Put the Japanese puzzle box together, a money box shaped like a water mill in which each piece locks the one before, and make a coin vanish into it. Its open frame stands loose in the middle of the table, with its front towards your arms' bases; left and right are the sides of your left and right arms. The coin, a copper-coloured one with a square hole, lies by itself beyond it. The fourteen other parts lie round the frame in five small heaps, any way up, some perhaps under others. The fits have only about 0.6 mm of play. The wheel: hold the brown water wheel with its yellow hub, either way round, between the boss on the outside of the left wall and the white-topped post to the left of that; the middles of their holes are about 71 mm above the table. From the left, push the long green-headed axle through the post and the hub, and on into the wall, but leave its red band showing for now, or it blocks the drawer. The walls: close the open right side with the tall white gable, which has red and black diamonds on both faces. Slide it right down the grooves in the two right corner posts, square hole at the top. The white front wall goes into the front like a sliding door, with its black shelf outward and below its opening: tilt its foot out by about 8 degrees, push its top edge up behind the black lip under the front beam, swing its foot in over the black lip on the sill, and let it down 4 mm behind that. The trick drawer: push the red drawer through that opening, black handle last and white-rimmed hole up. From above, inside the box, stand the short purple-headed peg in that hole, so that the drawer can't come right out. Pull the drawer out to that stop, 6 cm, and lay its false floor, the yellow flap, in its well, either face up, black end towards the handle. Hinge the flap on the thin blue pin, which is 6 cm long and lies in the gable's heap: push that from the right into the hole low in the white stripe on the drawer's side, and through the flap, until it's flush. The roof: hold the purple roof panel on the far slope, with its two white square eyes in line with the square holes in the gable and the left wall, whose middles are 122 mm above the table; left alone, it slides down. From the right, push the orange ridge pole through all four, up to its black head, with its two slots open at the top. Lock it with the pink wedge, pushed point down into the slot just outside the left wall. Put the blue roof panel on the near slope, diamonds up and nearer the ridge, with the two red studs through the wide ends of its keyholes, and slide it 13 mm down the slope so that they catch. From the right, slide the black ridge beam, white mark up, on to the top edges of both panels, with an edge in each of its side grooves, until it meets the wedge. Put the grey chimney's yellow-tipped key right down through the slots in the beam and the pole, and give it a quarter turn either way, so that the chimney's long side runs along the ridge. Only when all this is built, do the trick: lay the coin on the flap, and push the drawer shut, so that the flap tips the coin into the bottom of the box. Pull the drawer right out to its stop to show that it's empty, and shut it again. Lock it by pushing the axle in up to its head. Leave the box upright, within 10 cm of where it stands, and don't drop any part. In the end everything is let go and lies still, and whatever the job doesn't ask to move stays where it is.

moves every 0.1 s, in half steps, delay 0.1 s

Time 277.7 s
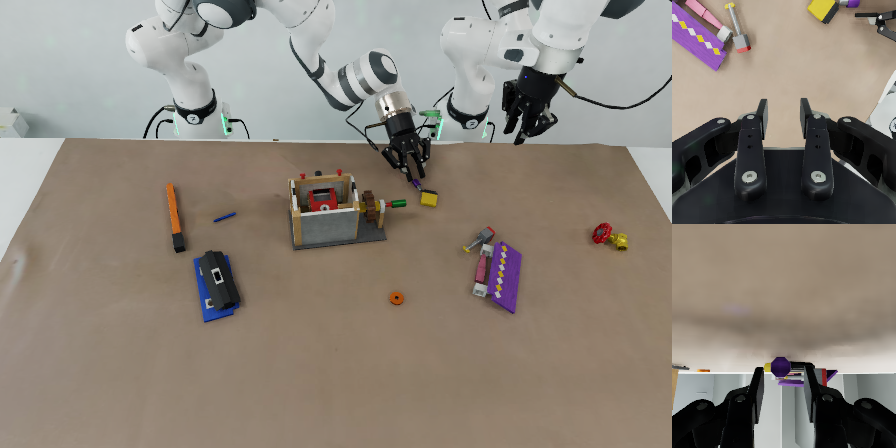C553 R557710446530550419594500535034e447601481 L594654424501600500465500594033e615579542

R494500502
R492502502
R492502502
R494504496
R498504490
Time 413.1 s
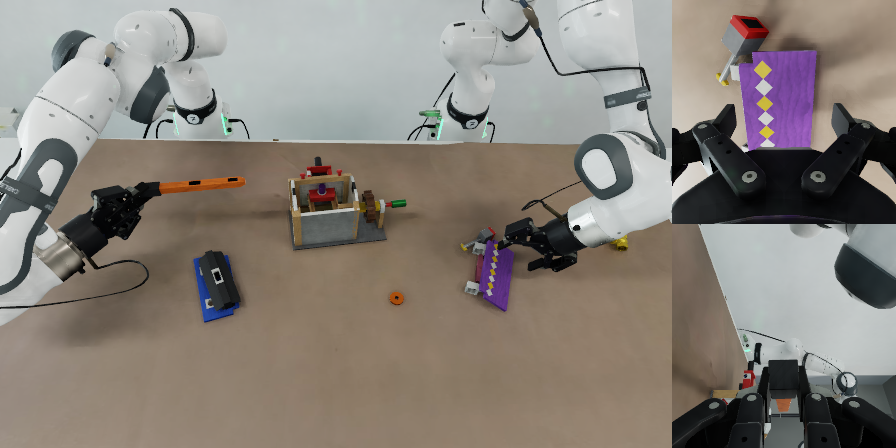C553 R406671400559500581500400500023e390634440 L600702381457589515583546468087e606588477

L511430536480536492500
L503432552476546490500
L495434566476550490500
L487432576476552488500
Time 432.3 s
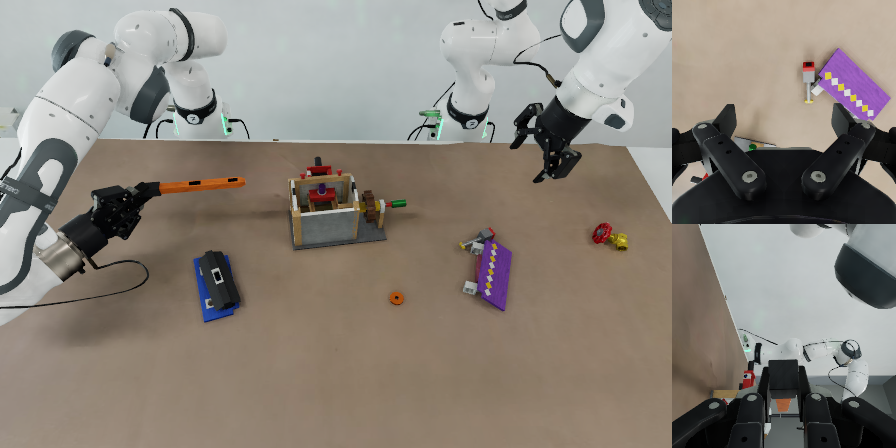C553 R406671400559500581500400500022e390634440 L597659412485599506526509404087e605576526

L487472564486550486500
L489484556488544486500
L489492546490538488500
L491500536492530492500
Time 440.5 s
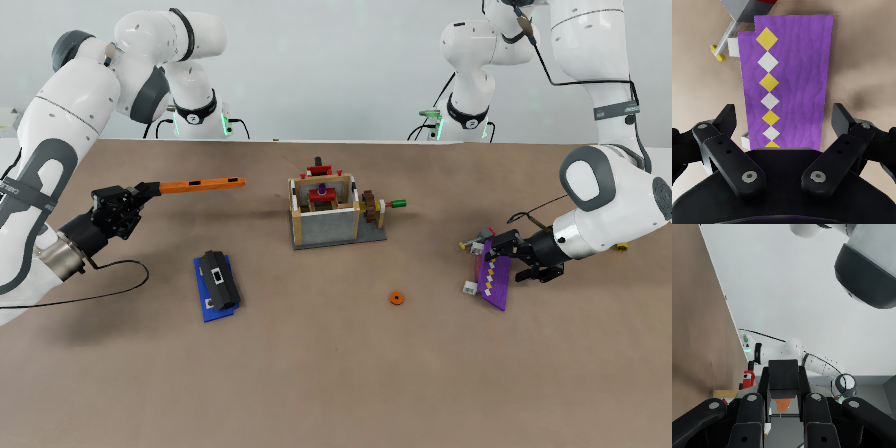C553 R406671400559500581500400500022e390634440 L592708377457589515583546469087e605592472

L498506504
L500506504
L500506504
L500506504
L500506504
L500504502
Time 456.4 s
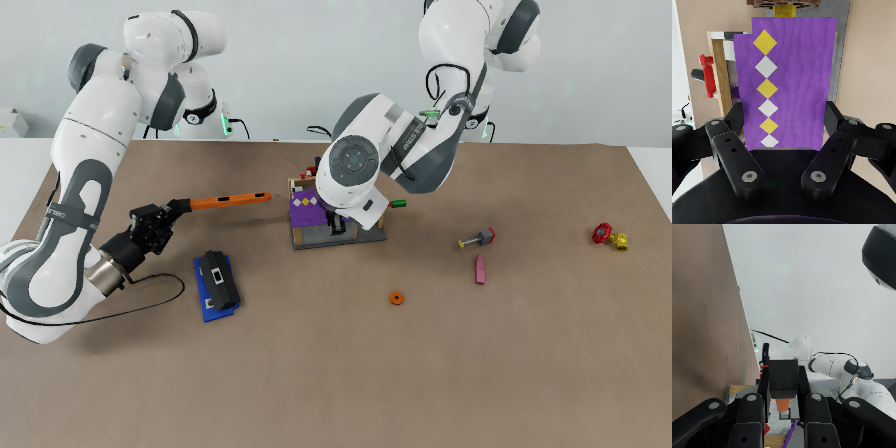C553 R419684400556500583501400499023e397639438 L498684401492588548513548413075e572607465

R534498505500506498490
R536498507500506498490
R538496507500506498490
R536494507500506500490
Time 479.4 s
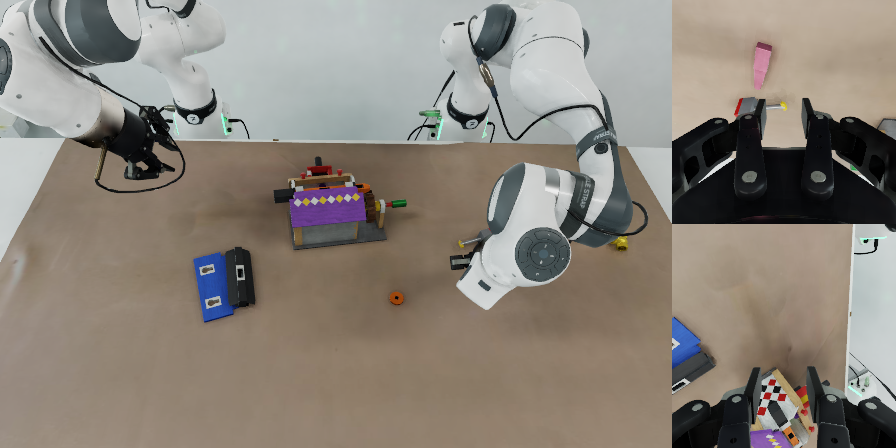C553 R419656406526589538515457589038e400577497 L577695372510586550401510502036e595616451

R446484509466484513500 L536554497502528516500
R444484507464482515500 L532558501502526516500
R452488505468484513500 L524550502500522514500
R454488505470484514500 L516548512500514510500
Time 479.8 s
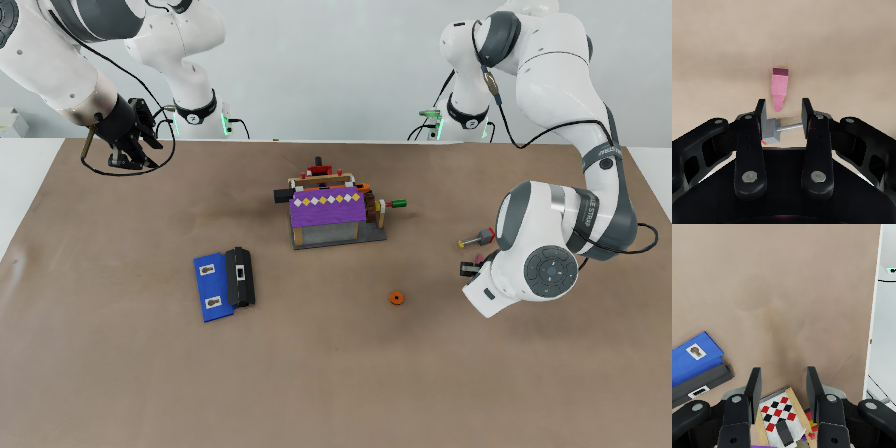C553 R412655407517595526512472595038e395575507 L582702371511586550401503516036e597618450

R456488505472484514500 L508542520500506506500
R456490501472484516500 L504536524
R462488499476486514500 L502530524
R464488499478486512500 L500516520
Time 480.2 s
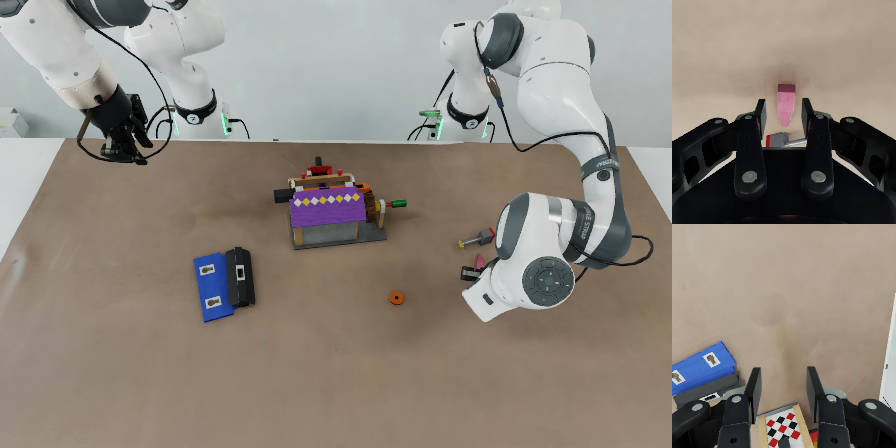C553 R407655408509598515508484598038e391574516 L584709372511585551402502518036e598619449

R464488497480488512500 L500504518
R464490497480488512500 L500496514
R464490497480490512500 L500494512
R462490497482490510500 L500494512
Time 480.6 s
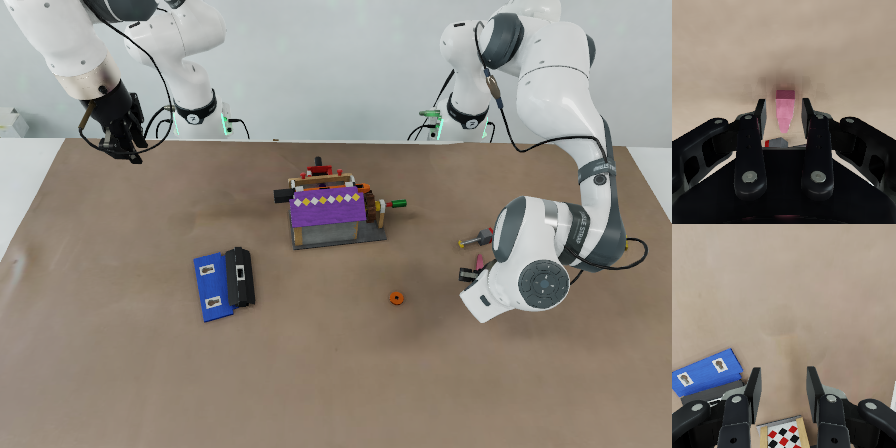C553 R405656408504600508505492600038e388575521 L584710373511585551402502518036e599618449

R462488497482490510500 L500494512
R468486495486494508500 L502494516
R474484494490494506500 L504500518
R476484494494496504500 L502508518
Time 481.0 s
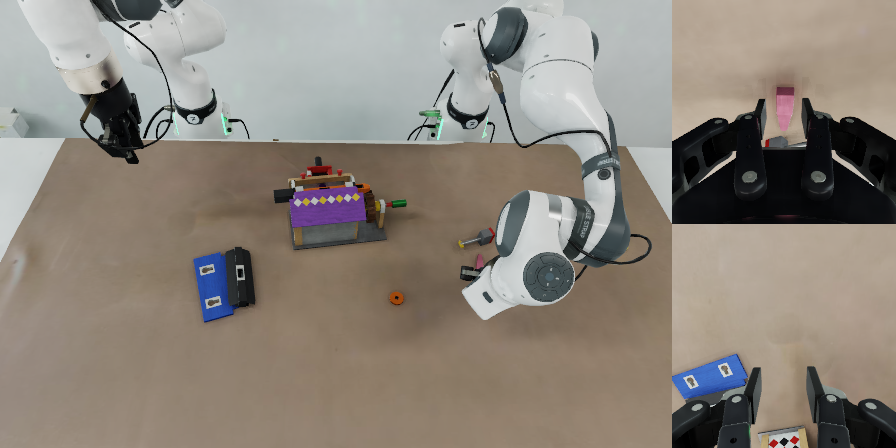C553 R403656409502600503502497600038e386575525 L584708373509587549402501518036e600616451

R476484490494496504500 L500512514
R476484490494496504500 L498512508
R480484492496498504500 L498508502
R488486496 L500502496
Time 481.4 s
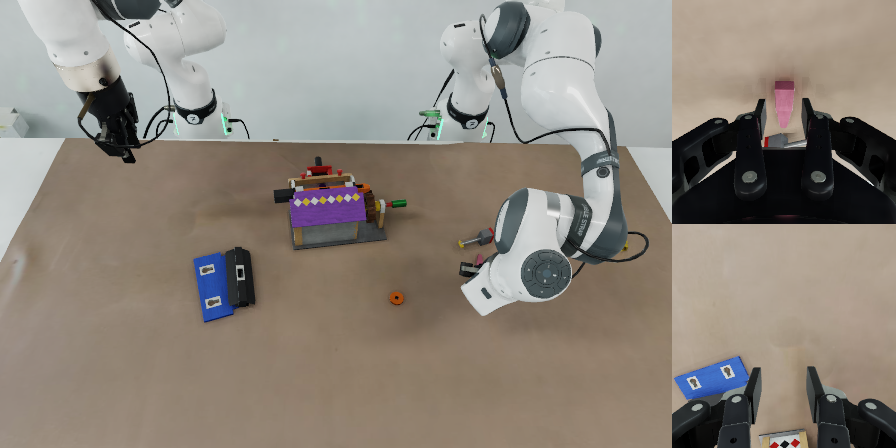C553 R401656408500600501501499600038e386575526 L584709375510586550402500519036e600614451

R494490496 L500500494
R498494496 L500498494
R500496496 L498498494
L498498494
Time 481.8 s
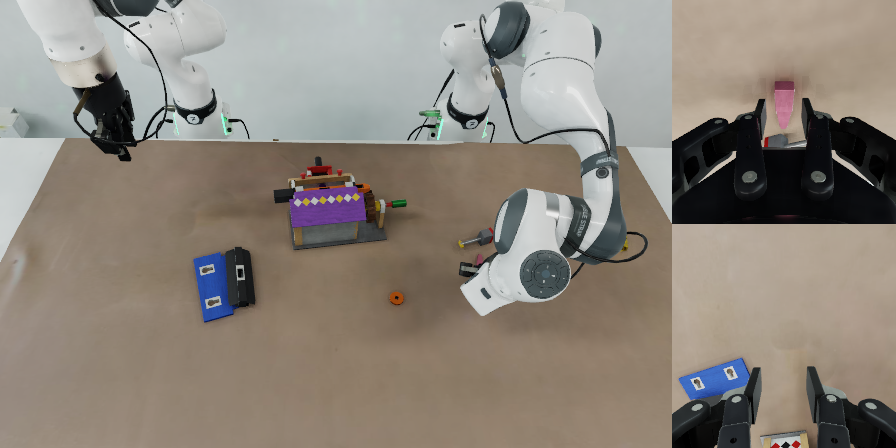C553 R400654408500600500501500600038e386576527 L584709375510586550402501519036e600614451

L498500494
L498500494
L498500496
hold
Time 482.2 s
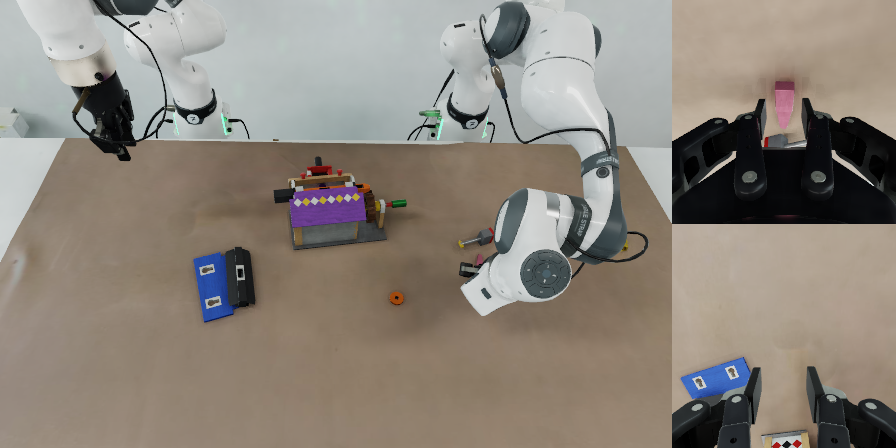C553 R400654408500600499501501600038e386576527 L584709375510586550402501518036e600614451

hold
hold
hold
hold
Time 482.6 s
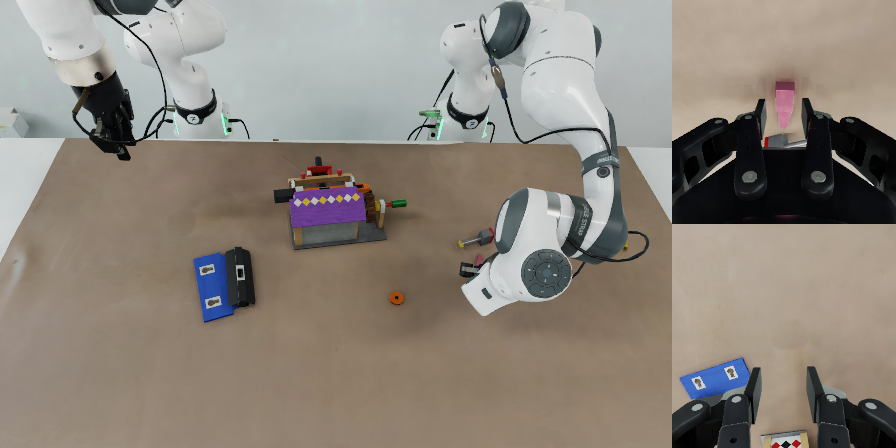C553 R400654408500600500501500600038e386576527 L584709375510586550402501518036e600615451

R500504496
R500502498
R500502498
hold
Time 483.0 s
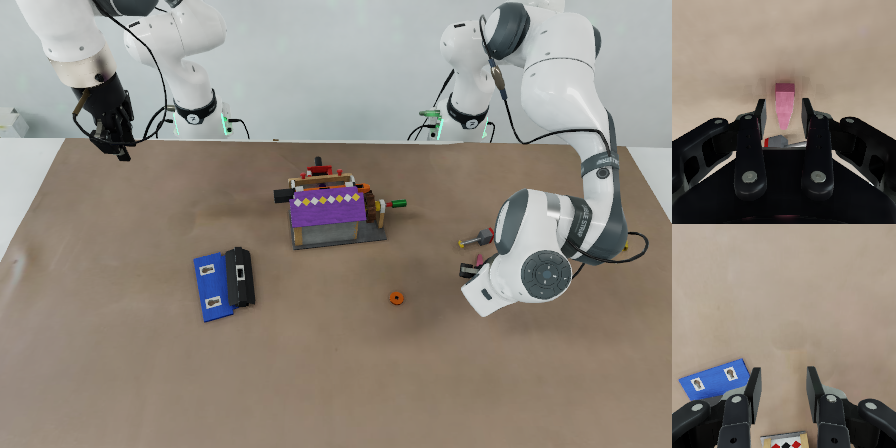C553 R400654408499600500501500600038e386575526 L584710374510586550402501518036e600615451

hold
hold
hold
hold
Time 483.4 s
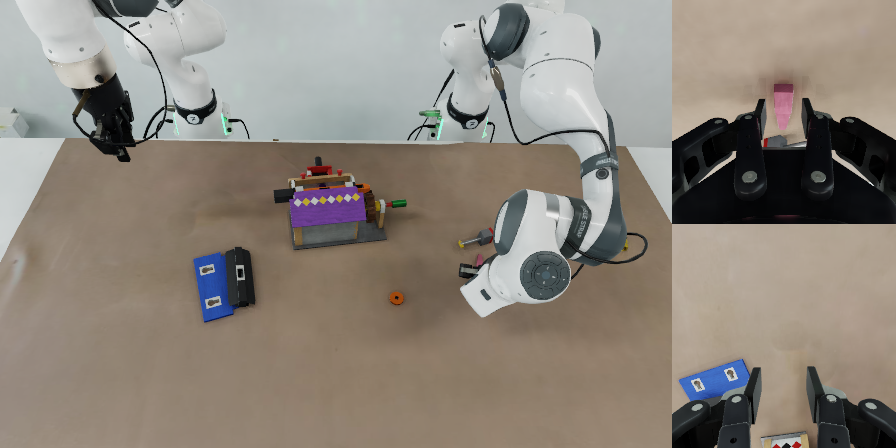C553 R400654408499600500501500600038e386575526 L583709374510586550402501518036e600615451

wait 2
L502504504
L504508506500502500500
L504508506
L504506506
L504504506
L504504506
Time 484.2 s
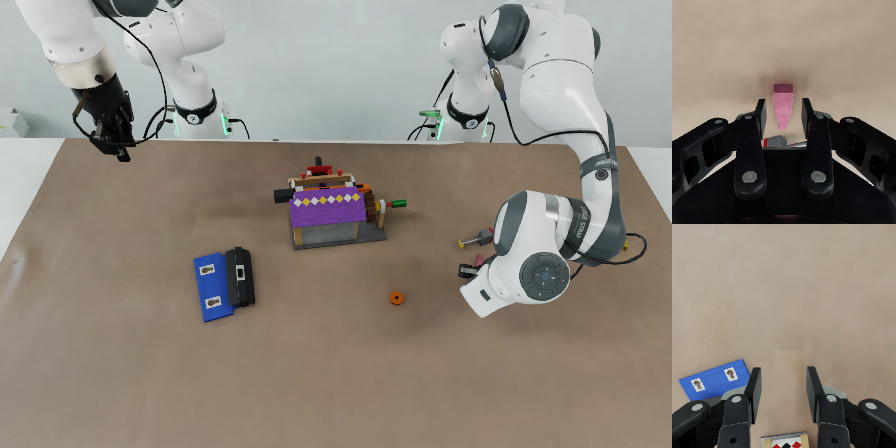C553 R400654408499600500501500600038e386575526 L583710375510586550402501518036e600615451

L504504506
L504504504
L504502502
L504498502
L504496502
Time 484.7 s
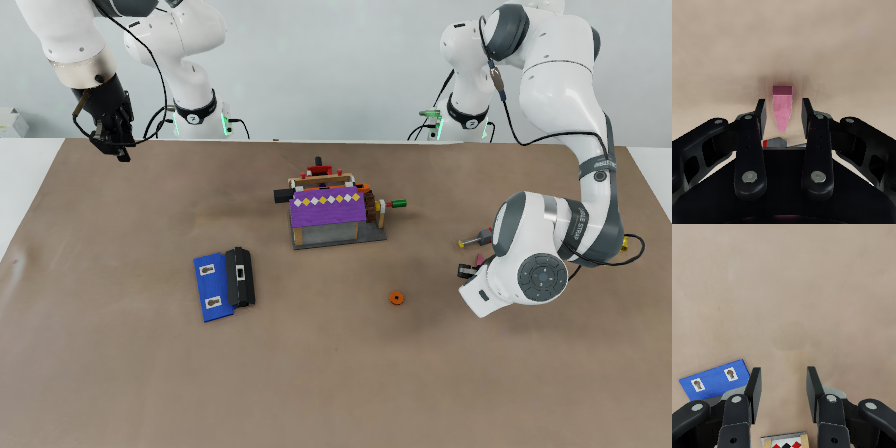C553 R400654408499600500501500600038e386575526 L583711375510586550402501518036e600615451

L504494502
L504494502
L502494502
hold
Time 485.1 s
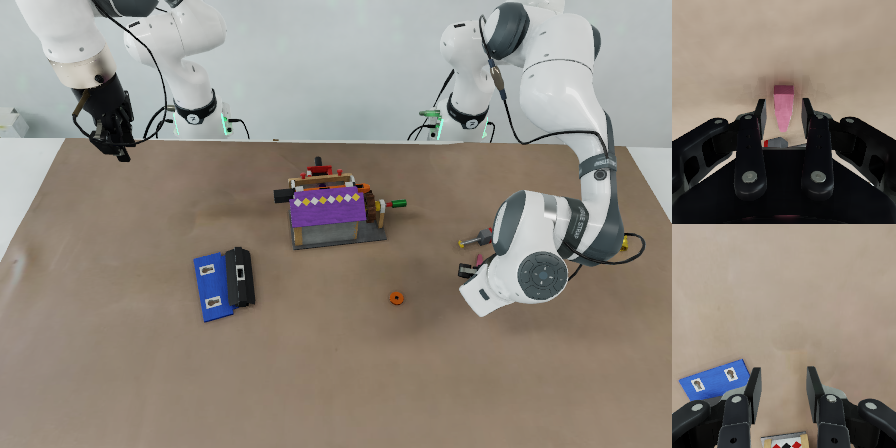C553 R400654408499600500501500600038e386575526 L584710375510586550402501519036e600615451

hold
hold
L500504500
L500506502
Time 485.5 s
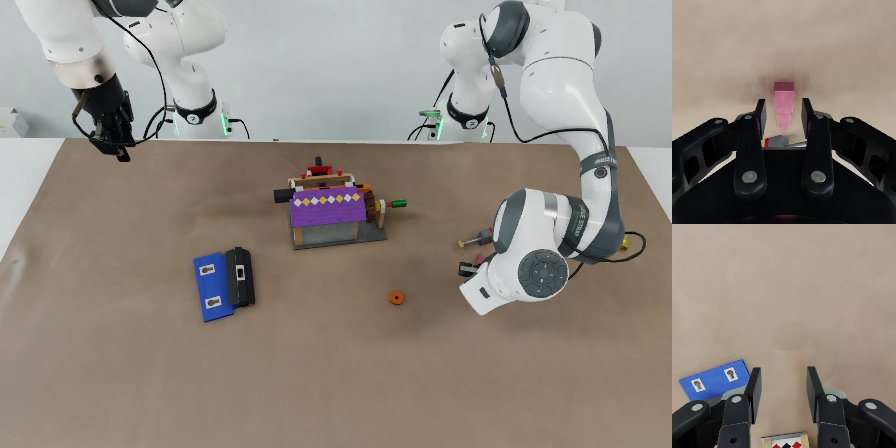C553 R400654408499600500501500600038e386575526 L584710375511586550402501519036e600614452

L502508502
L502510504
L502510504
L500508506
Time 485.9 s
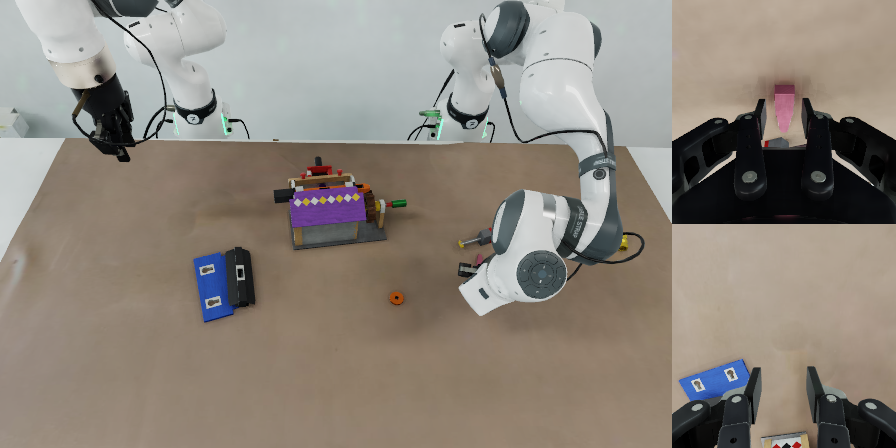C553 R400654408499600500501500600038e386575526 L584712376511586550402501519036e600614452

L500504504
hold
hold
hold
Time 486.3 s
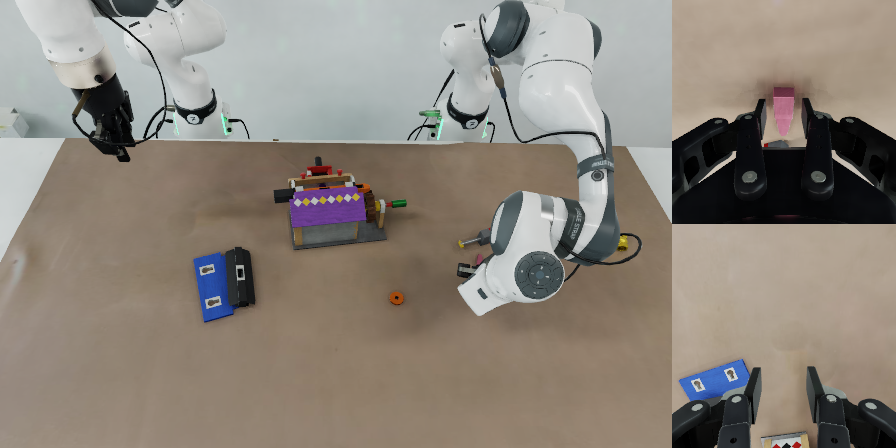C553 R400654408499600500501500600038e386575526 L584712376511586550402501519036e600614452

L500498500500500500464
L500498500500500500464
L500500500500500500465
L500500500500500500481
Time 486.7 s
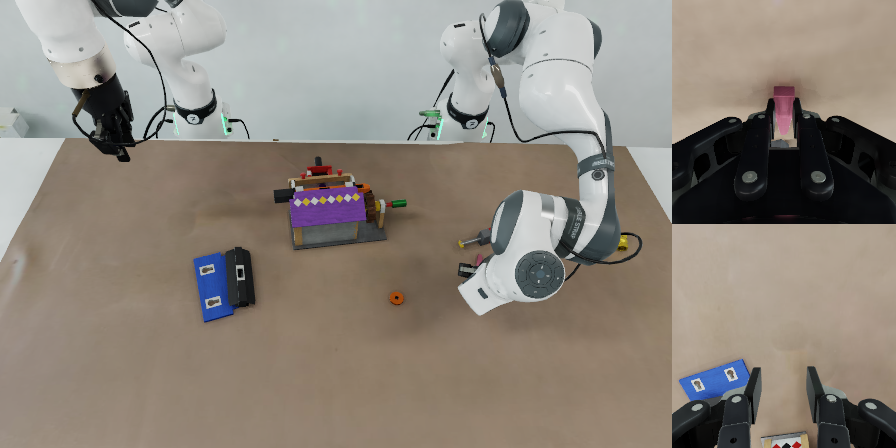C553 R400654408499600500501500600038e386575526 L584712376511586550402501519017e600614452

L500500500500500500483
L500500500500500500483
L500500500500500500483
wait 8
L500488502
L502476502
L500454504
L500434506
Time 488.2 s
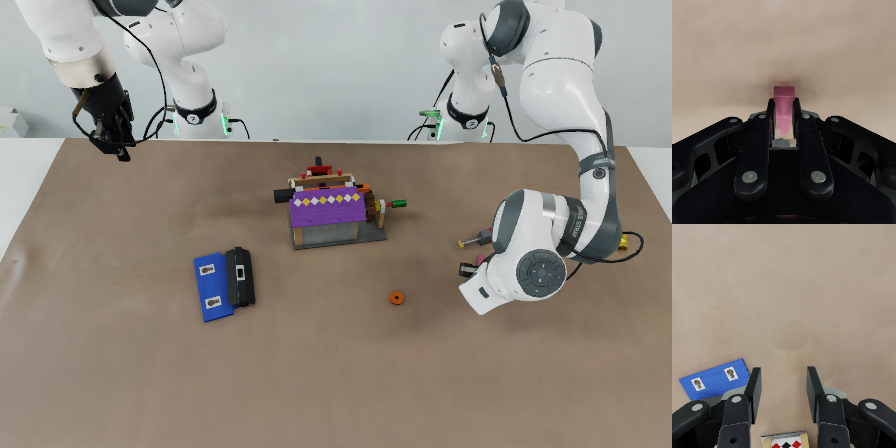C553 R400654408500600500501500600038e386575526 L584710376511586549402501519017e600612453

L482416516488498498490
L466408523476496496490
L445404537462494493490
L433404551454492491490
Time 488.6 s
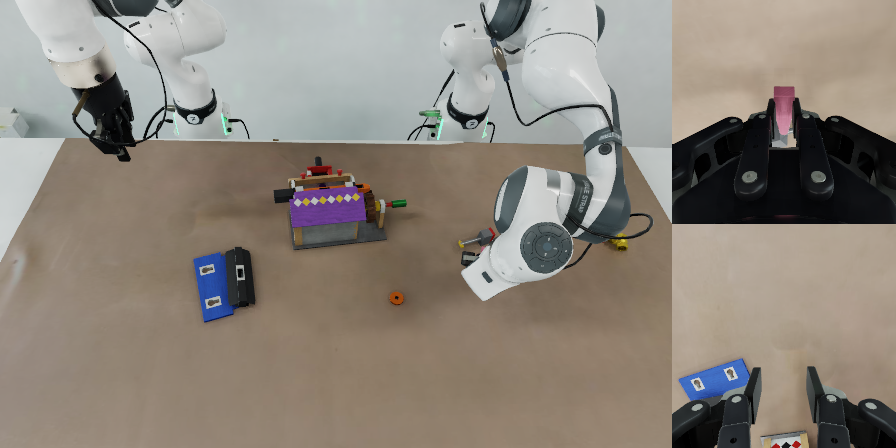C553 R400654408500600500501500600038e386575526 L581699376512591540402504519017e599603461

L427406565450490491490
L427410571450490491490
L427416573448488493490
L425418569448488495490
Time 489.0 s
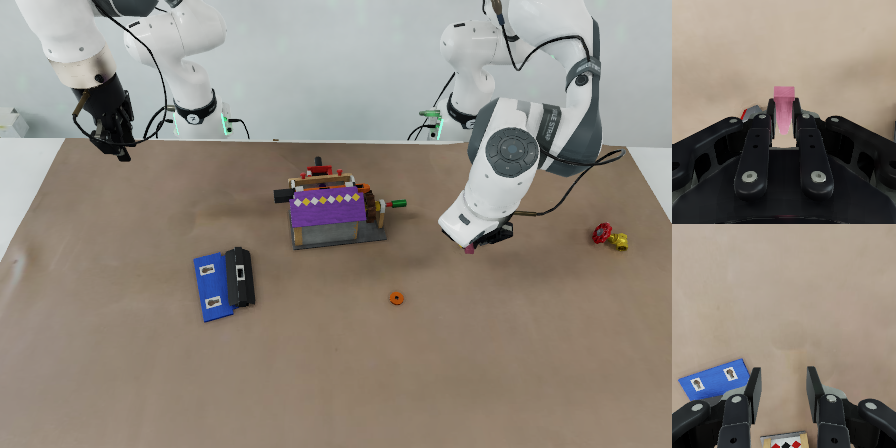C553 R400654408500600501501499600038e386575526 L568685382514598516402512514017e597587481

L425422567446488495490
L423422563446488497490
L421424561446488499490
L419424559446488501490
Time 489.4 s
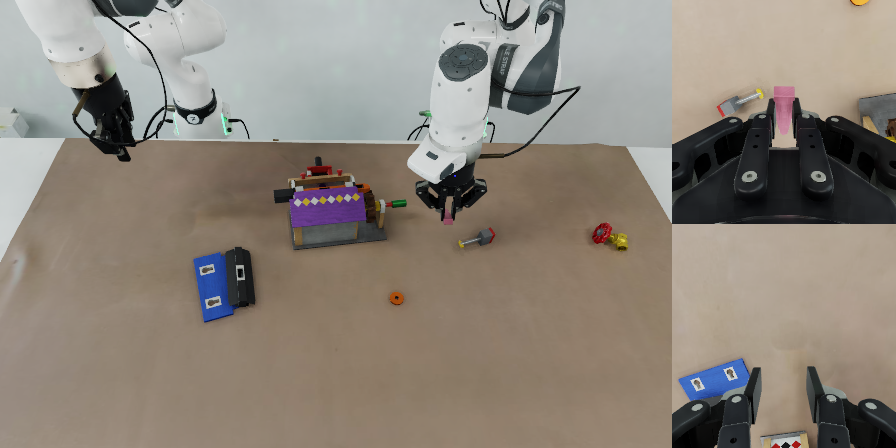C553 R400654408500600500501500600038e386575526 L556674391516598489402517507017e595578503

L423430555448488501490
L425436551450488503490
L441448539460490503490
L441450535460492505490
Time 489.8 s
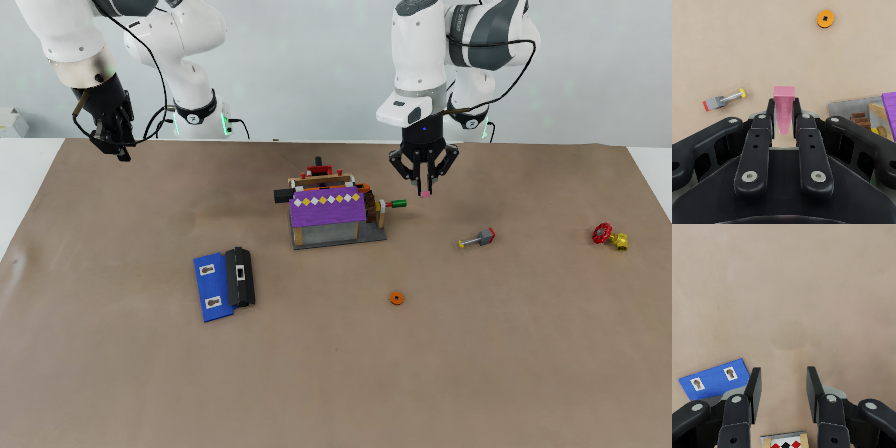C553 R400654408500600500501500600038e386575526 L544666399518592466402518499017e594576519

L437450533458492507490
L444456525464492507490
L437454533462492509490
L431450537458492511490
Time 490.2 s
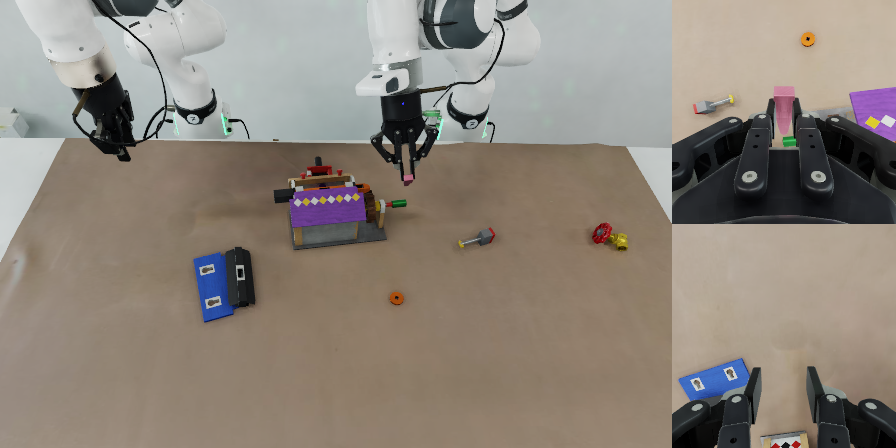C553 R400654408500600500501500600038e386575526 L536662404517584449402517494017e593577529

L446456527466494509490
L444458531460494511490
L442456529454492511490
L434460531448492515490
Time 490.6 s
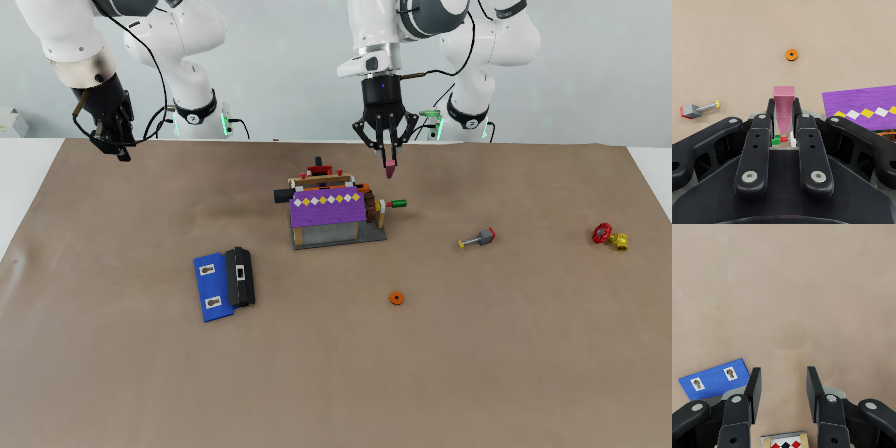C553 R400654408500600500501500600038e386575526 L526659410516574434401512491017e591578537

L433464533448494515490
L452466523460494513490
L464474513466496511490
L472478504470496512490
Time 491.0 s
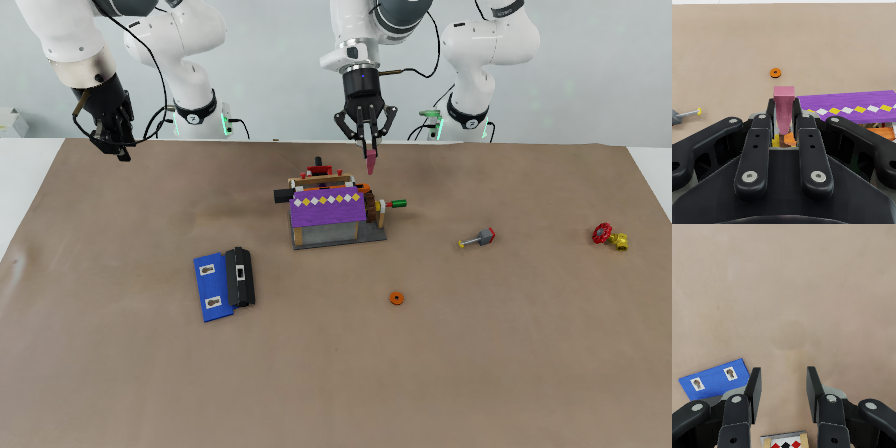C553 R400654408500600500501500600038e386575526 L519660415514559421401507488017e587581545

L470482500474496512490
L474486498482496512490
L478482496486498510490
L480478494490498510490
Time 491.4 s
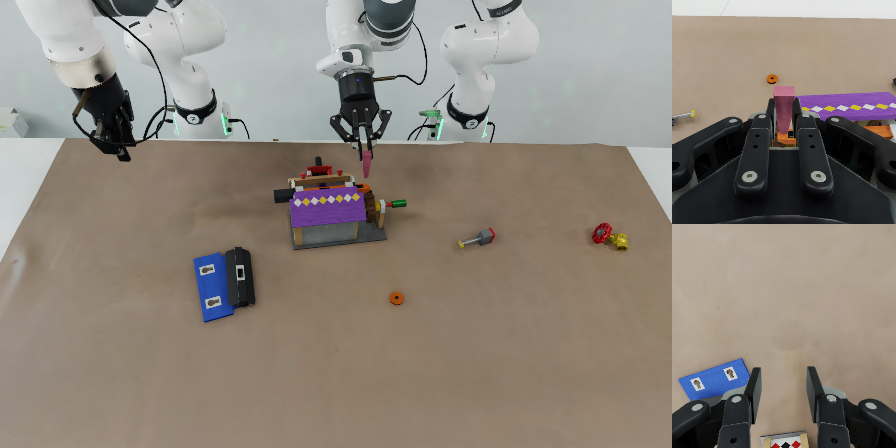C553 R400654408500600500501500600038e386575526 L517664417514553417401506487017e583583548

L482478492490498510490
L480478492492498510490
L478480492492498510490
L476476492492498512490
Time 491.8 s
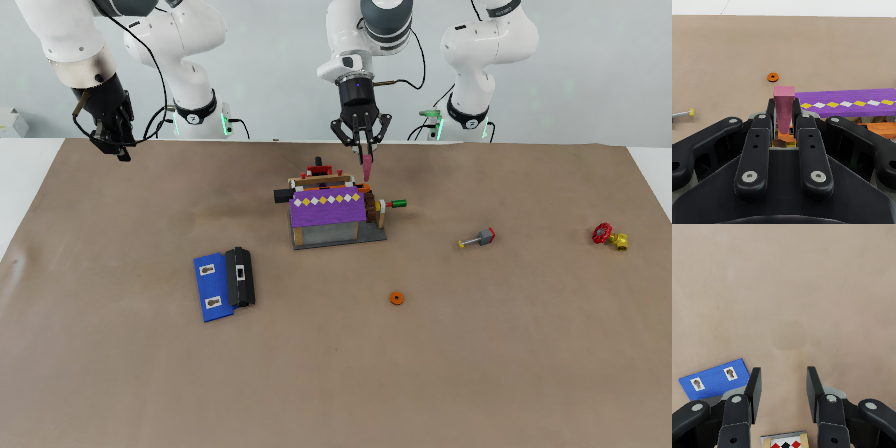C553 R400654408500600500501500600038e386575526 L518666416515553416401506486017e581583548

L476470492492498512490
L476466492492500512490
L476462492492500510490
L476462494492500510490
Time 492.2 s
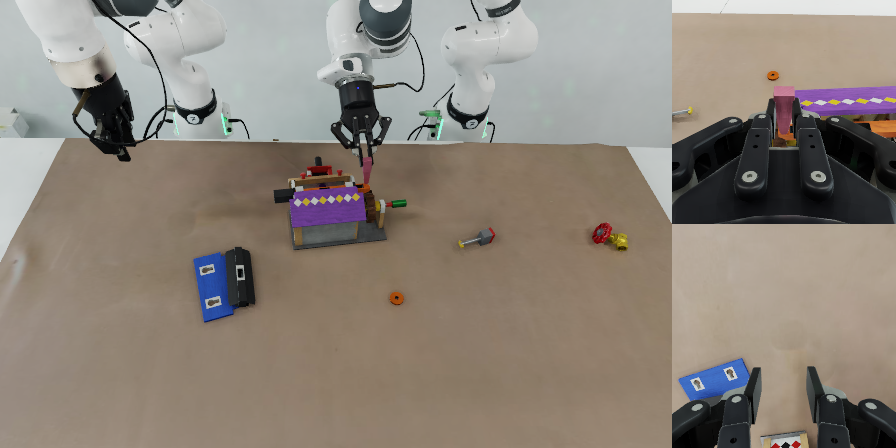C553 R400654408500600500501500600038e386575526 L518668416515553416401506486017e580584548

L476460494492498510490
L476462494492498510490
L482468494494500506490
L488480496
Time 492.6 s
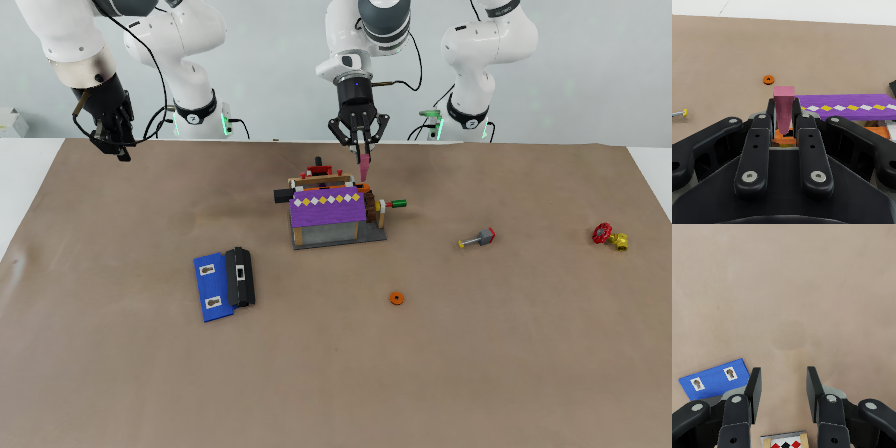C553 R400654408500600500501500600038e386575526 L515664416513550415401501486017e580584549

L496492496
hold
L502504498
L502504498
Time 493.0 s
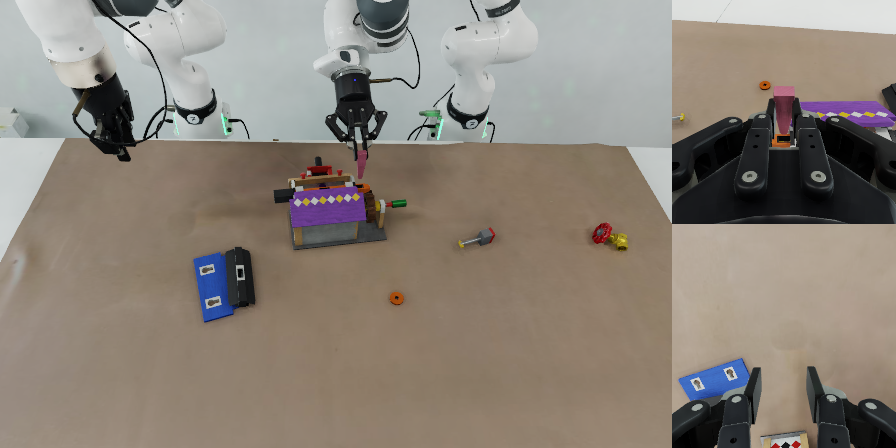C553 R400654408500600500501500600038e386575526 L515662415513550414401501486017e580584549

L500504500
L500504500
L500504500
L500504500
L500504500
L500504500
L500504500
L500504500
L500504500
hold
L500504500
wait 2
L500510500
L500514500
L498516498
L498514500
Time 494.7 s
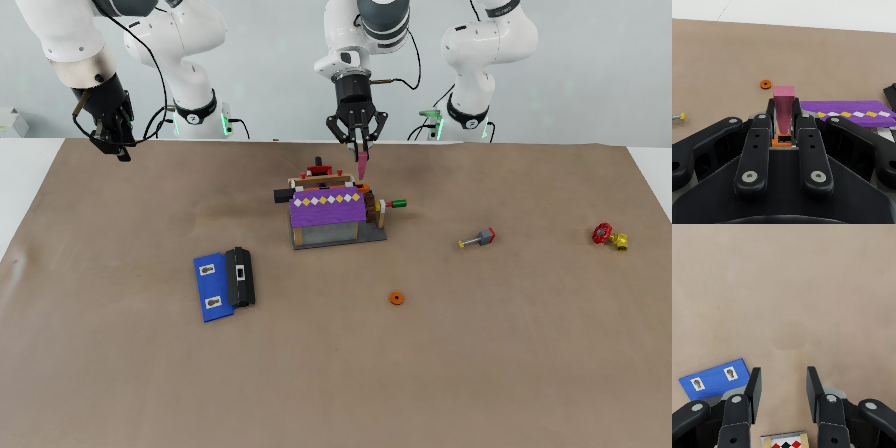C553 R400654408500600500501500600038e386575526 L515663415513550414401501486017e580584549

L496510500
L496506502
L496504502
L494502502
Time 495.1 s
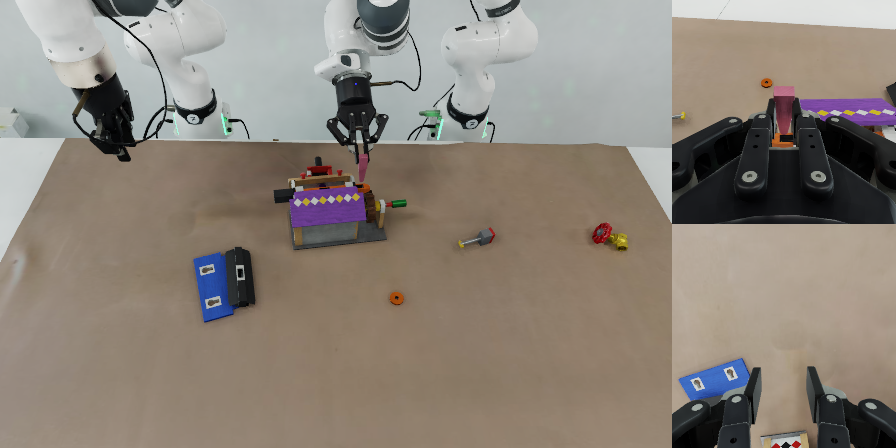C553 R400654408500600500501500600038e386575526 L515664415513551415401502486017e580584548

L494502502
L496502502
hold
hold
hold
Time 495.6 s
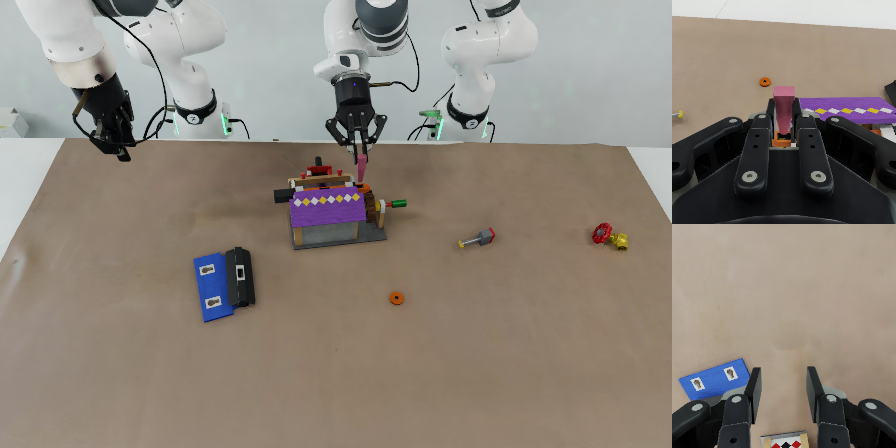C553 R400654408500600500501500600038e386575526 L515665415513551415401501486017e579584548

L500502500
L500506500
L500510500
L502512500
L502512500
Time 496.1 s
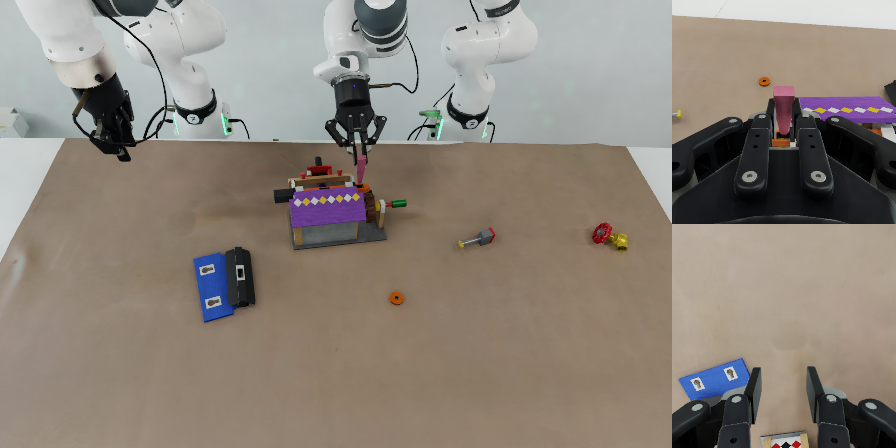C553 R400654408500600500501500600038e386575526 L514666415512550414401501486017e579584548

L502514500
L502514502
L504516502
L504518502
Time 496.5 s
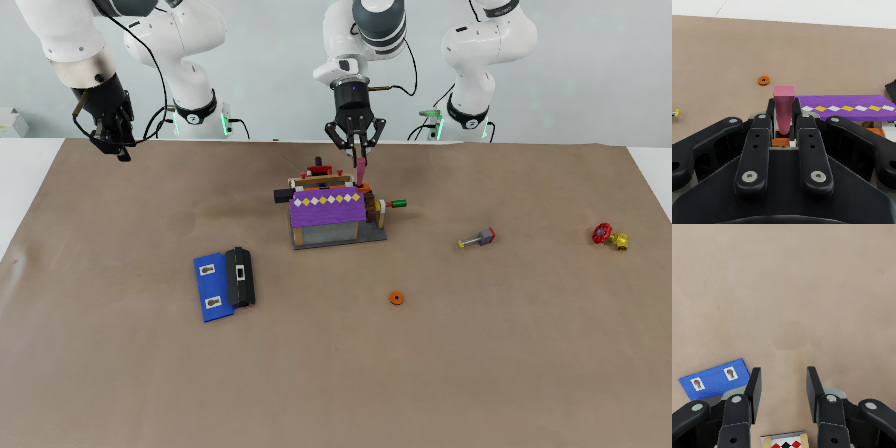C553 R400654408500600500501500600038e386575526 L514667415512550414401501486017e577584547

L504522502
L504522502
L504522502
L504522502
